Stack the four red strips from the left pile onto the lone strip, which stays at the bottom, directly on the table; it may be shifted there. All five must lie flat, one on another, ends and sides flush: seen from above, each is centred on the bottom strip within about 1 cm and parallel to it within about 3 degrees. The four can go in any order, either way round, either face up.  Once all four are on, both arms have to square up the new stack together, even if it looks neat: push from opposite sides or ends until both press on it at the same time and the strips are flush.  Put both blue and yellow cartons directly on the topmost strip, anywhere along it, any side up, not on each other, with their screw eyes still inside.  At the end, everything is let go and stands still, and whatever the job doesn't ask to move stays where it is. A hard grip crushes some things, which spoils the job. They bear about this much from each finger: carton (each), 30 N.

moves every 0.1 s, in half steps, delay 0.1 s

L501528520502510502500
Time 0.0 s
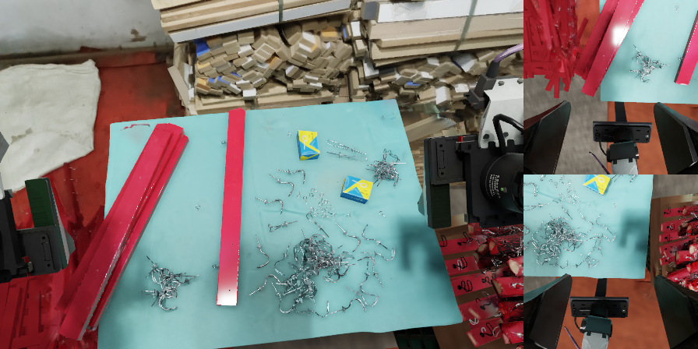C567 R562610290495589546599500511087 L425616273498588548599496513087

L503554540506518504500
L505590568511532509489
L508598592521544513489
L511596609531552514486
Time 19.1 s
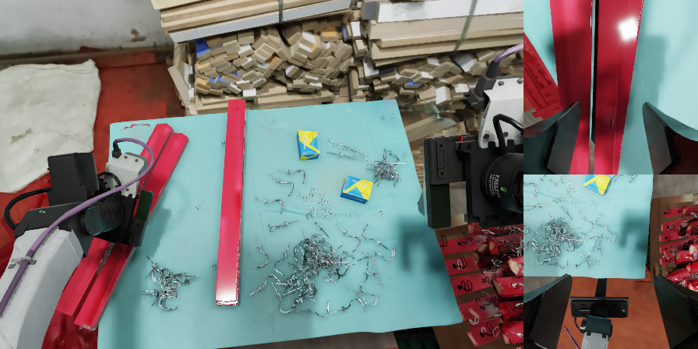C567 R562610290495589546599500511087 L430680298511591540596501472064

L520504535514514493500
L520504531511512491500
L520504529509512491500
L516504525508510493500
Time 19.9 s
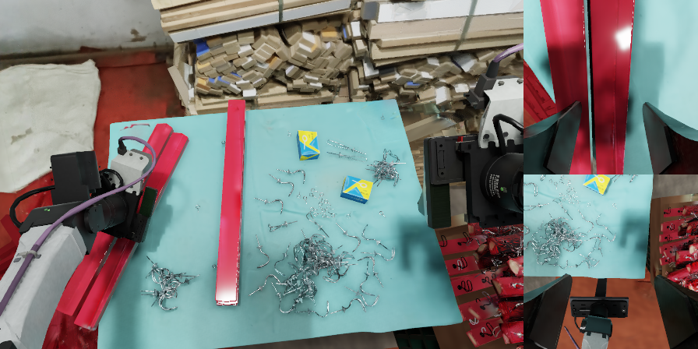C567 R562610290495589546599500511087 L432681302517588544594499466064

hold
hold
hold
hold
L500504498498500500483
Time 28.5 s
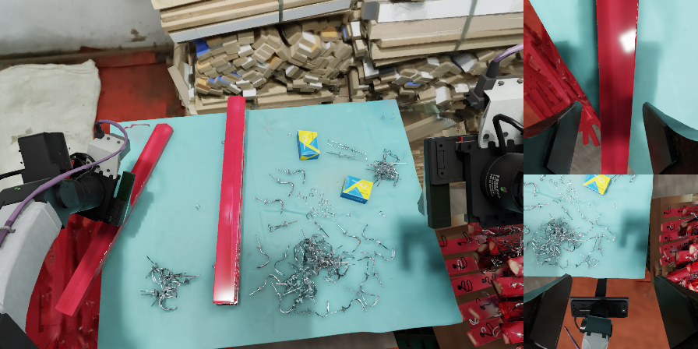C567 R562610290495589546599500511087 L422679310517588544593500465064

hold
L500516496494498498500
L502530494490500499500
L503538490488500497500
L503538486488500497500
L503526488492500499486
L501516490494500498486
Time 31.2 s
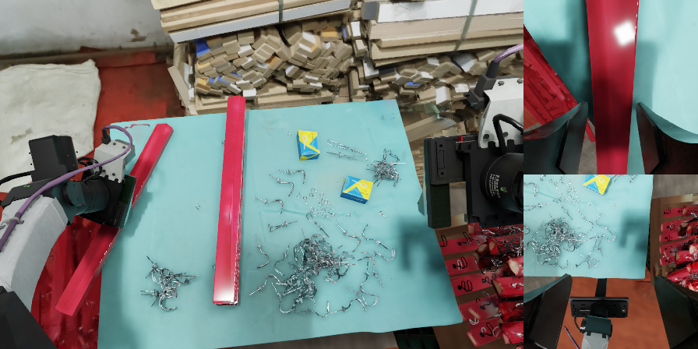C567 R562610290495589546599500511087 L422685309519590539593496464051

R456546529487544513489 L502500498498500500477
R435572547477568520479 L500500498498500500486
R428586559473586522486 L498500498498498500489
R430588567475598522478 L500466498498498500489
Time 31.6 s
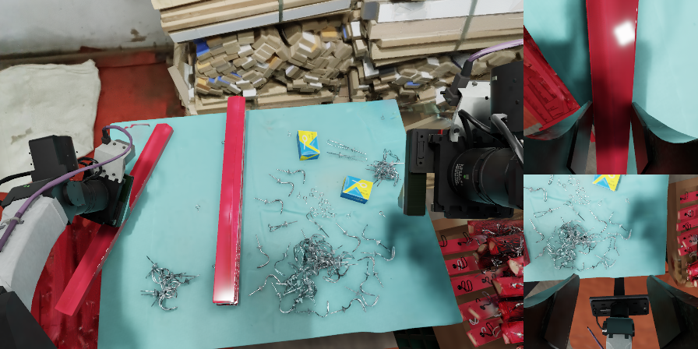C567 R553619295496593536599508490063 L422685309519590539593496464039

R428586565477606522486 L500432500498498500489
R428586561477608522478 L498380502
R424586561476608524486 L497334508
R422584563476608524478 L523318514510494503490
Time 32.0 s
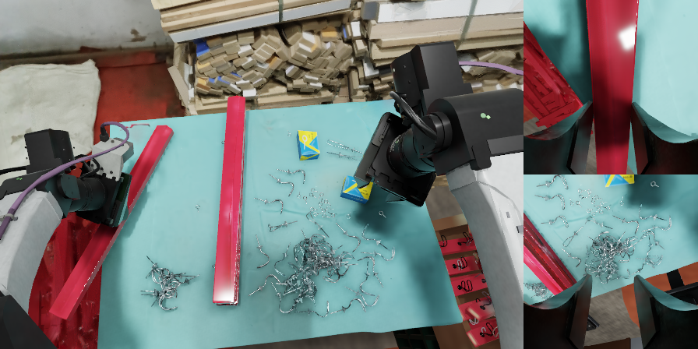C567 R543632303500597523586511450040 L422680307520592534593493465039

R420578566477606522486 L553318510512490503490
R414572564480606523478 L605364505510480501490
R408572560478604526486 L639406507508472499490
R403580553480592523488 L651438510510464499490
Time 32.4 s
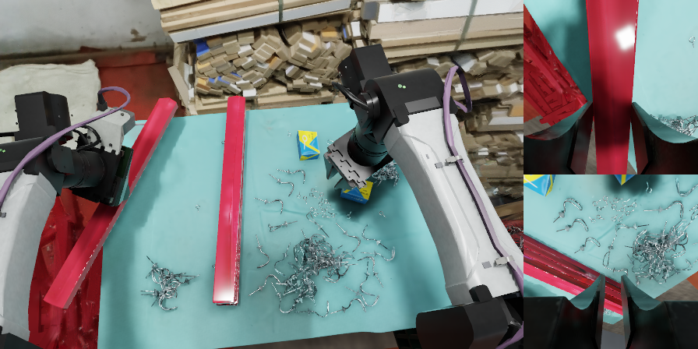C567 R532647313500600509551508414012 L433662311520591536594494465039

R399586545481580521500 L648448518512458499490
R406582528487556515495 L638448527518452501490
R413576518493538511500 L635448539522448501490
R444552508494524506500 L628458551524448500490
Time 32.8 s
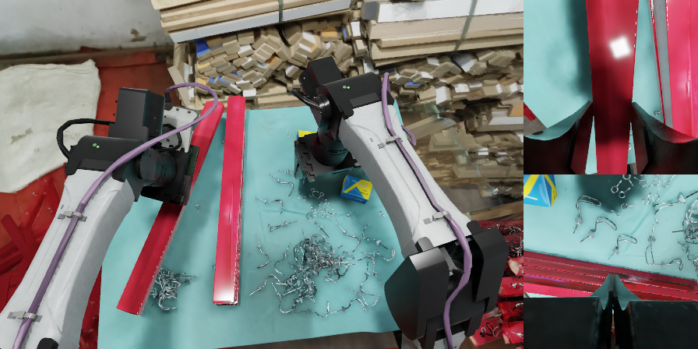C567 R518661319494600503519504402000 L461661308516593533596492474039

R472536500494516504500 L622474560524450498490
R490522499492512503500 L580512553520458499490
R498518494492508501500 L541538545516466501490
R499516490492506501500 L513528543516474501490
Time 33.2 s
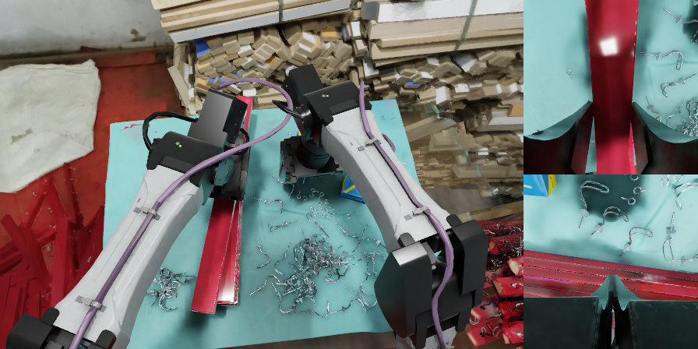C567 R513664320491600505513506401000 L481664310510593536599494487039

R499516490492504501500 L495520542514478503490
R499516490492504499500 L494508528512484503490
R499512492494502498500 L491506517510488503490
R501508492 L491500513508488503490
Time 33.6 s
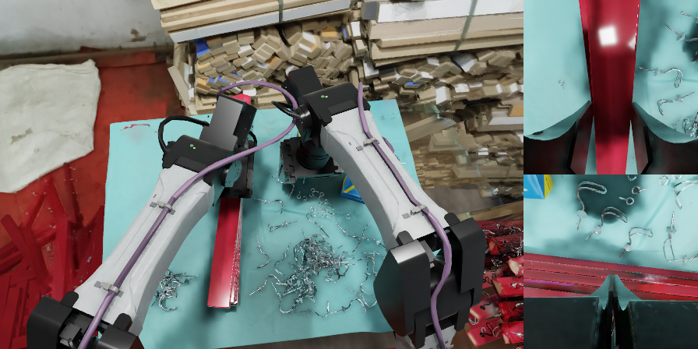C567 R513666320491600503511504401000 L482668313508592539600494493039

R501502492 L491498511508490503490
R502500494 L491498511508490503490
R502498494 L491498511508490503490
R502498496 L491498511508490503490
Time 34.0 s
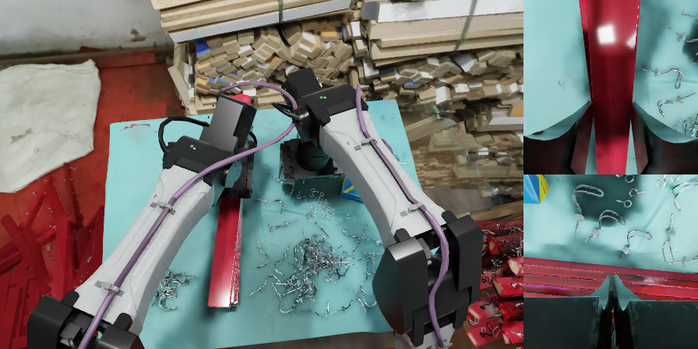C567 R513667320491600502511503401000 L482668313508592539600494493039

R502498496 L491498511508490503490
R502498496 L491498511508490503490
R502498496 L491498511508490503490
R502498496 L491498511506490502490
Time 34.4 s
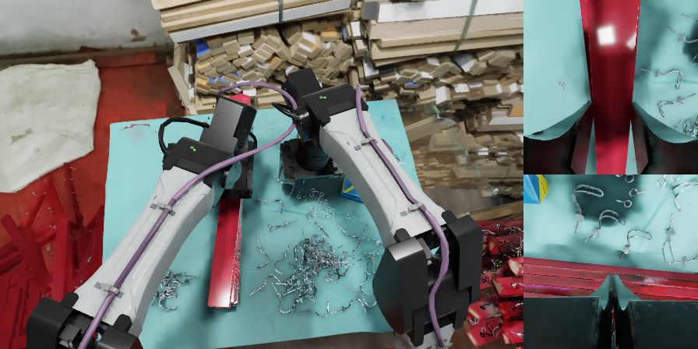C567 R513667320491600502511503401000 L482668313507591540600495494039

R502498496 L493498511504492500490
R502498496 L495498510504492500490
R502498496 L495498508504494500490
R500498498 L497498508504494500490
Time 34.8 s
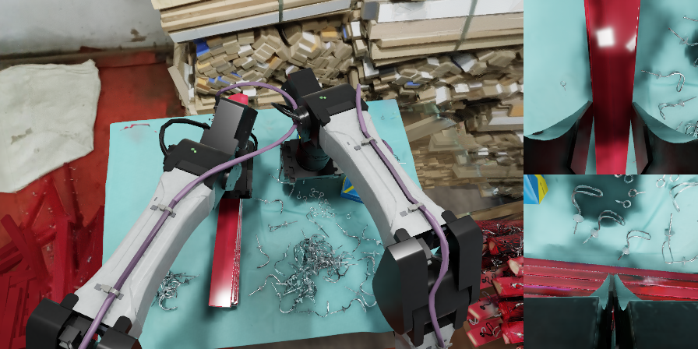C567 R513667320492600502511503401000 L482668313506591541600496495039

R500496498 L496498506
L498498506
L498498504
L498498504
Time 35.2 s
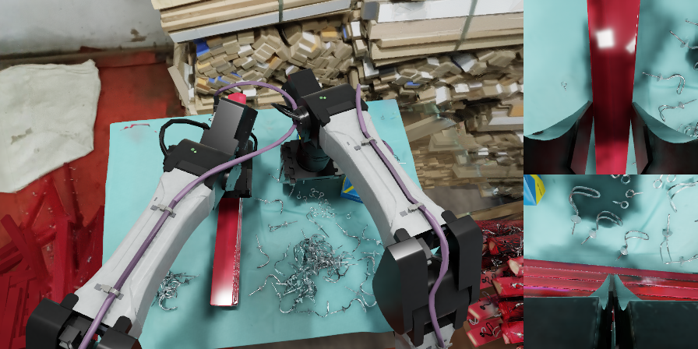C567 R513667319492600501511502401000 L481668313505591542600496497039

L498498504
hold
hold
hold
L500500502500502500526
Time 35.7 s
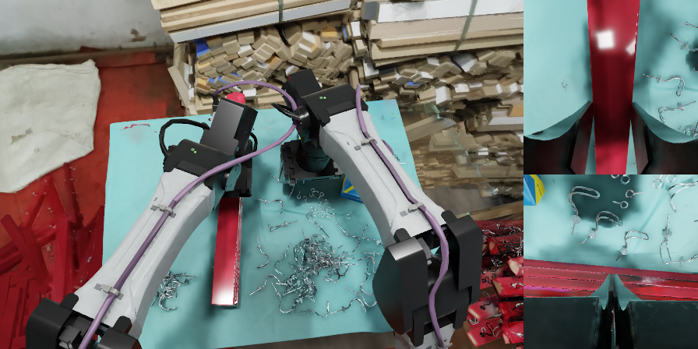C567 R513667319492600501511502401000 L481668314505590542600496498039

L500502502500502500526
L500500500498502500520
L506498498
L508466495498506500500
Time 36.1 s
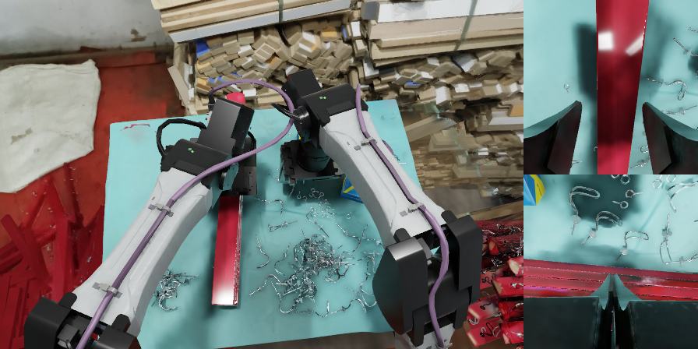C567 R513667319492600501511502401000 L480668314504590543600496501064

L508432495498508500500
L508402495498508500500
L508388493498508500500
L483430487487468487495
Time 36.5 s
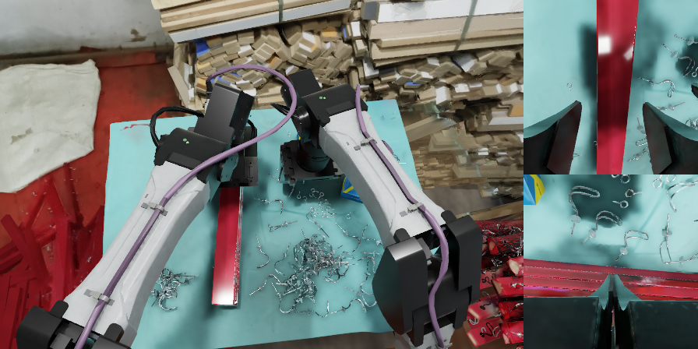C567 R513667319492600501511502401000 L481659317505588547600494501064

L459478485476430474495
R492502503 L441514486467398460492
R482508503 L439524492467382452495
R474514504 L454514495470378446492
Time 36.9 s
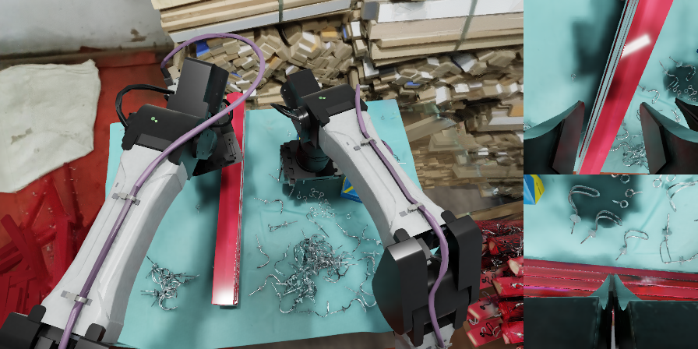C567 R513667319492600501511502401000 L474653318499590544592483536057

R470520506 L466502498476376443495
R471524510 L474508502478374441492
R471530514500506502500 L476520504478374441495
R469536518500506502500 L498556498481400451495
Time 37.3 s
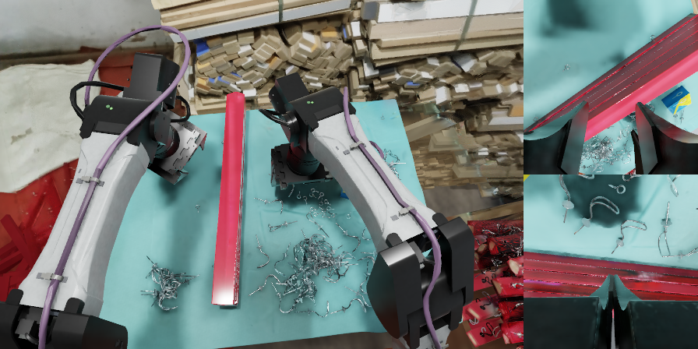C567 R509667317492600501513502401000 L465656321496593536544469584048

R467540520500506502500 L519594491479428461500
R465542520500506502500 L541610487484460473500
R463540523502506504500 L548596503497480480500
R460550525502506504500 L559572512503494486500
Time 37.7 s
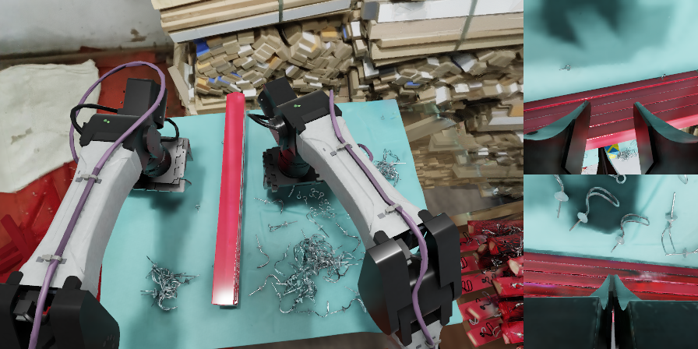C567 R504670317492600499513500401000 L463672319497597525501475597044

R454562525504506504500 L569558511503502488500
R454564525504506504500 L569542509503506490500
R455560523504506504500 L564536502501506492500
R463550523502506502500 L554528496497506492500
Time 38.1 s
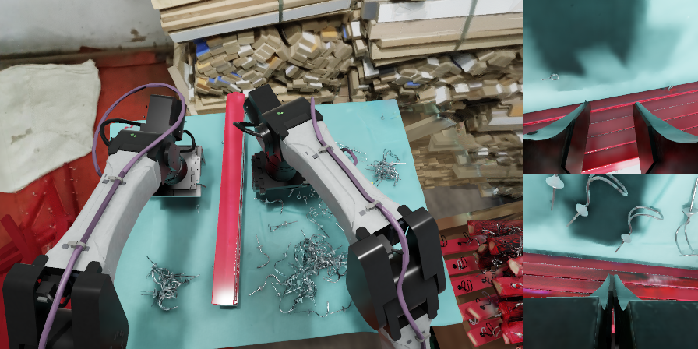C567 R499675317492600500513501401000 L468679321499596528498472596044

R469544522502506502500 L550522493496506494500
R473536522502506502500 L543516489496508494500
R475530520502506502500 L541512487494508494500
R477528520502506502500 L539512485494508496500
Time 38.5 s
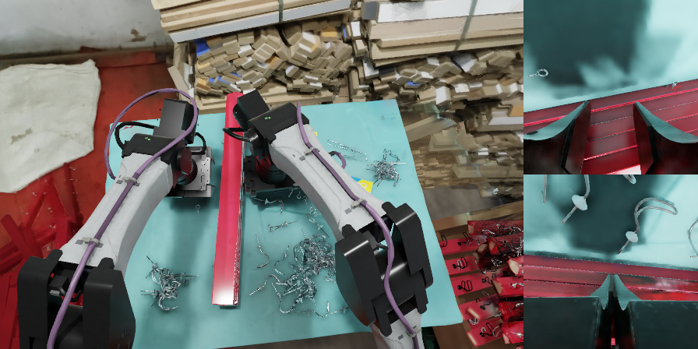C567 R495678318492600500513501401000 L472681322500596529498471596044

R479530517502506502500 L539514485494508496500
R479528517502506502500 L535512486494508496500
R479528515 L529512486494508496500
R481526515 L523512484492508497500
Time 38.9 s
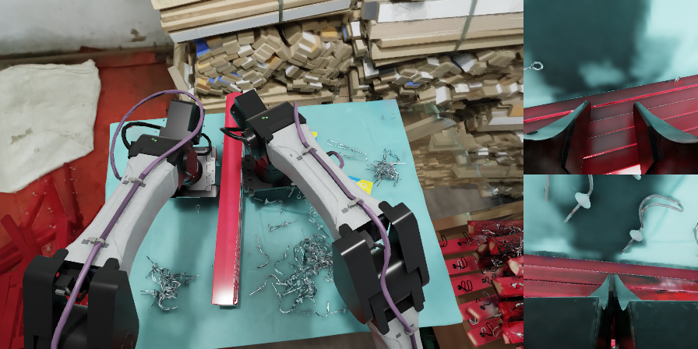C567 R495678318493600500511501401000 L475682323500595530497470595044

R481526513 L523512484492508499500
R481526513 L523512482492508499500
R481526513 L521510485492508497500
R481522511 L519506485494508496500
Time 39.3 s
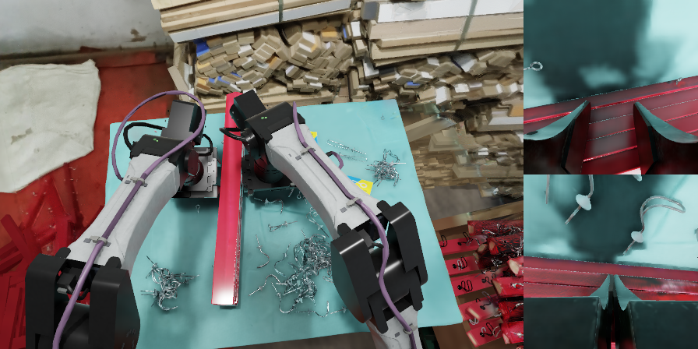C567 R495679319493600500511501401000 L475683322500596529498471596044

R483512509 L513502487494506496500
R485502509502500506500 L511500491496506498500
R484498507503498508500 L511500491496506498500
R484498507502498506500 L509498491496506498500
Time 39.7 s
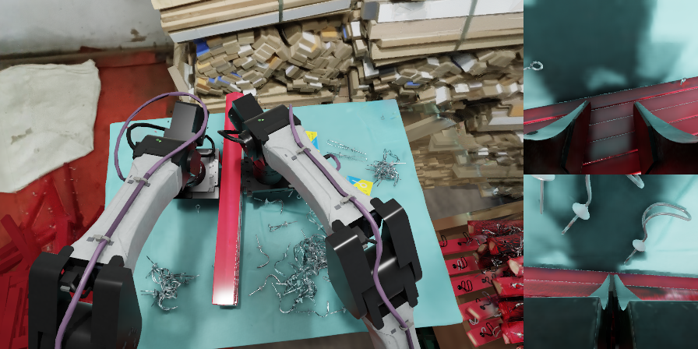C567 R495682319495600499510500400000 L476683322500596529498471596044

R486496507502498506500 L510498493
R486496505502498506500 L510496495
R488496505502498506500 L510494499
R488496505502498506500 L510494499
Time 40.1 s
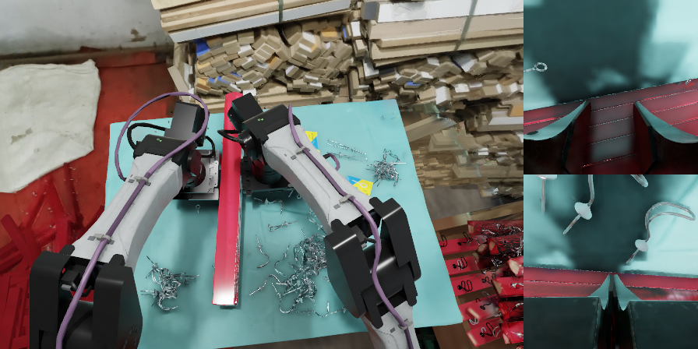C567 R494682319494600500510500400000 L476684321500596527500473596044

R490496505502498506500 L510496499
R490496505502498506500 L510496499
R490496503502498506500 L508496499
R490496503 L508496499
R490496503 L508496499
R490496503 L508496499
R490496503 L508496499
R490496503 L508496499
R490496503 L508496499
R490496503 L508496499
R490496505 L508496499
R502494504 L494494500
R516494503 L480494501
R530482502 L466482500
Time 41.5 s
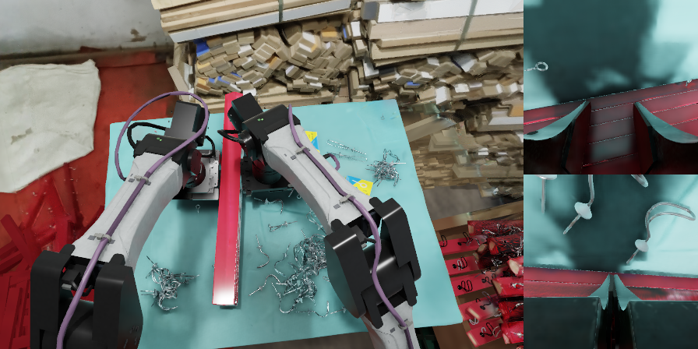C567 R494682319494600500509500400000 L476684321500596527500473596044

R544466499 L452468501
R562428494 L436436502
R578392491 L418402506504496502500
R607358489503494490514 L394370509507494508500
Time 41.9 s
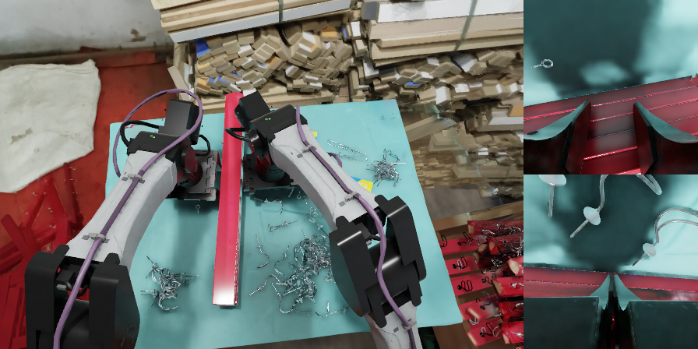C567 R495680321486599502511503401000 L476680320507597523504476597044

R637342483505488482507 L372350505509492511500
R673374472512468463520 L348352472508506526507
R694416459518450445513 L335368437505522538507
R695460455523436432528 L339400397502542552515
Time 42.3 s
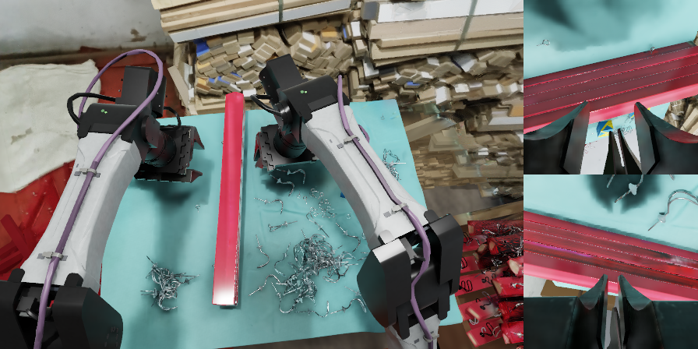C567 R503660326483598513519517403016 L466661322510595528508471595048

R690490459527430424518 L343422378502556562510
R683498478535426425528 L343442368505562570516
R682494494543424425518 L338456363503566574510
R681488504547424427528 L335462369505566578516
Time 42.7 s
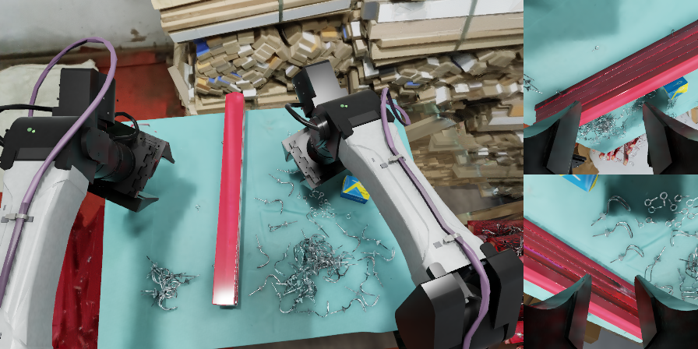C567 R522658321498596528561524424056 L451646302502595532548471583070

R679484510549426428518 L335460373507566578510
R665512511542432433523 L346464386507560574513
R653542510532438436513 L355462404509554570508
R619568504514458447509 L382476444506532558505
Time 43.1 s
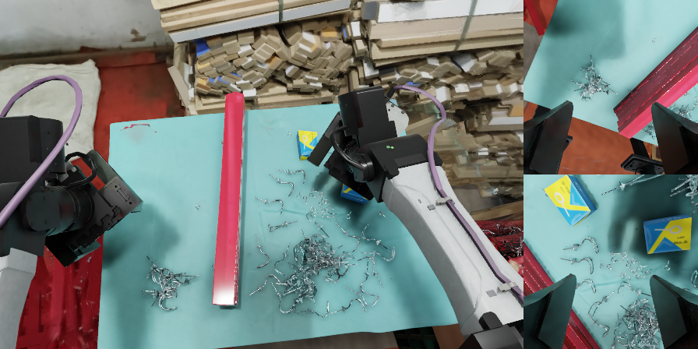C567 R537660321501588548586523455082 L439640285495593537577480560084

R588578498499476458500 L404490474505512544500
R564548496496492470500 L420500495502496534500
R559536488494502476500 L426504497502486528500
R559528476491506479500 L428502499504482526500
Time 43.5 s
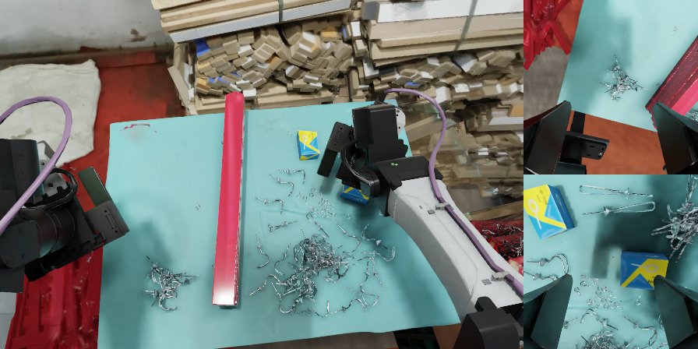C567 R543668324503584554595515472086 L434638280492591540589488545086

R558522470489510481500 L428502499504480526500
R560522468489510481500 L436500498504482524500
R560522466487512481500 L452494499505486520500
R552520468489510483500 L468492498505490516500
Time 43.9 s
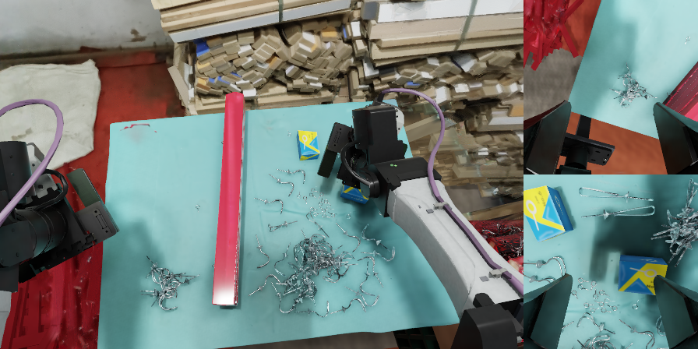C567 R544670324503584554595514473086 L428639280486590540587492549086

R543508477491510485500 L478492498503492512500
R529504480493508488500 L488494497501494508500
R519500485495506492500 L494498496
R509498489498504496500
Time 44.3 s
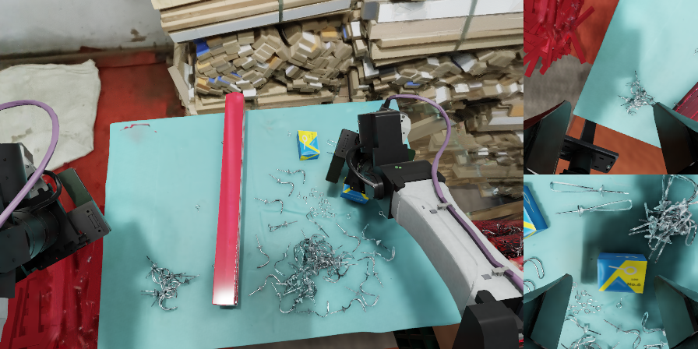C567 R548672322510586551595507470086 L425638280479588541586497551086

R506494494
R502492498
R498492502 L504500500
R498492502 L504500500
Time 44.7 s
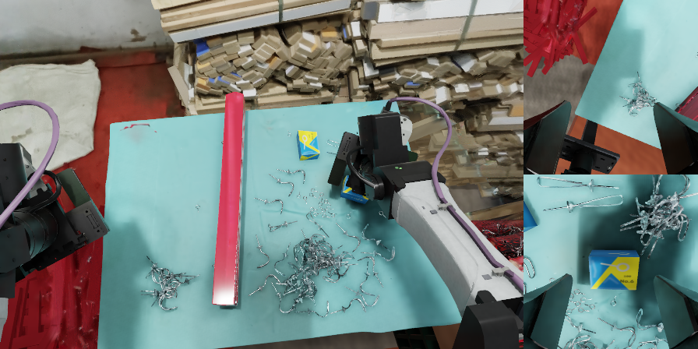C567 R550672321512586549595505468086 L425638280478588541586498552086

R498494502
R496496502
hold
hold
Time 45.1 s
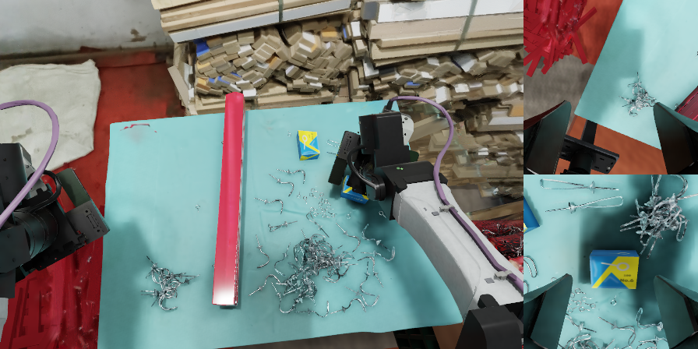C567 R550671321512586550595505468086 L425638280478588541585497552086

hold
R498520500494500500500
R500540500490500499500
R500550498486500499500
R500560496484500497500
R500552496486500499482
R500538498490500499482
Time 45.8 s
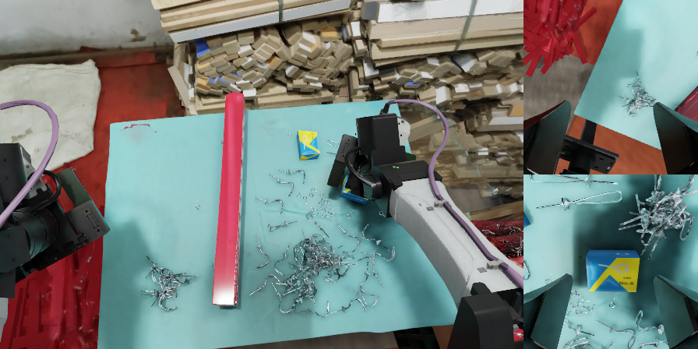C567 R550675320512588546595503468083 L425638280478588541585497552086

R498528500492500499488
R498526502492500501500
R498526500494500500500
R498524502494500500500
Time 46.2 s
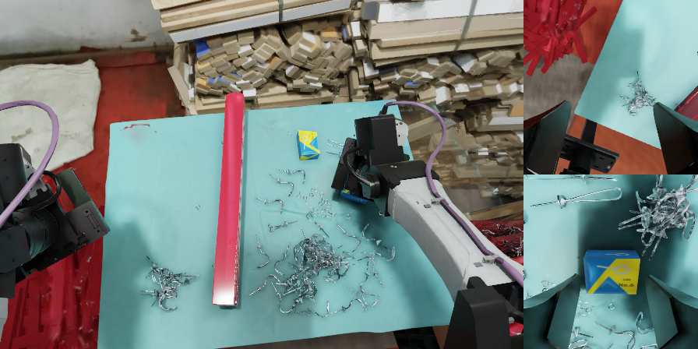C567 R550677320513588545595503468068 L425638279478589541585497552086

R498522502494500500500
R498520502
R498508504
R498498506
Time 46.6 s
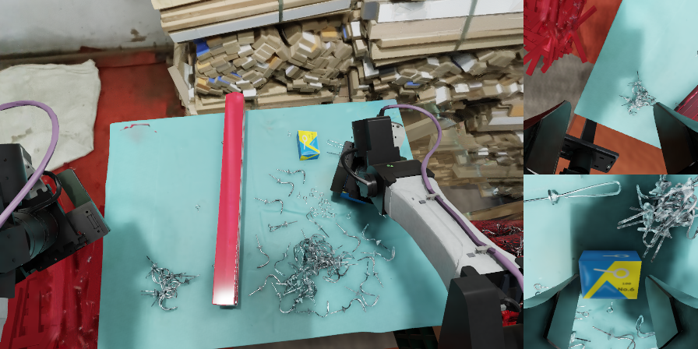C567 R550680319513590542595501468068 L425638279478589541585497552086

R499494508
R498494506
R498494506
R498498504
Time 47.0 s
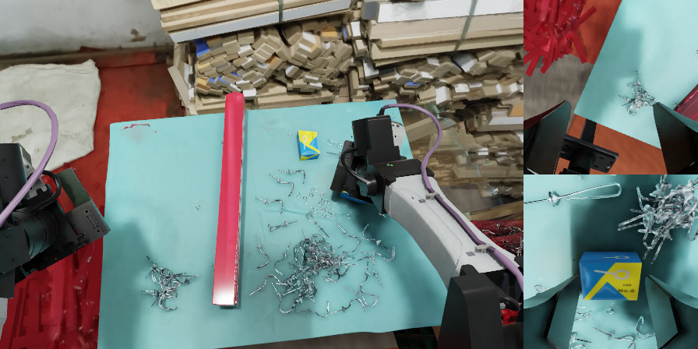C567 R550680320513590543595501468068 L425638280478589541585497552086

hold
hold
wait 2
R500502500500500500493
R500502500500500500493
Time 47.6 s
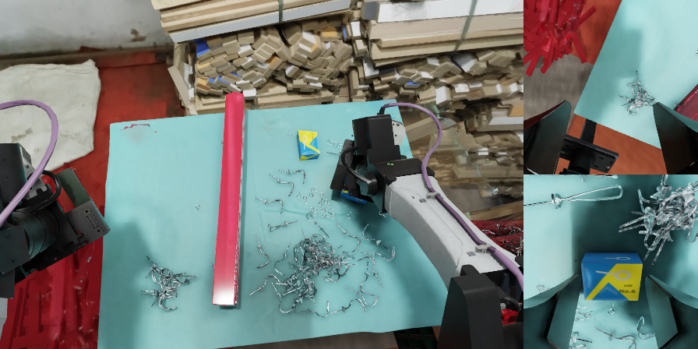C567 R550679320513589543595502468067 L425638280478589541585497552086

R500500500500500500486
R500500500500500500486
R500500500500500500488
R500500500500500500491
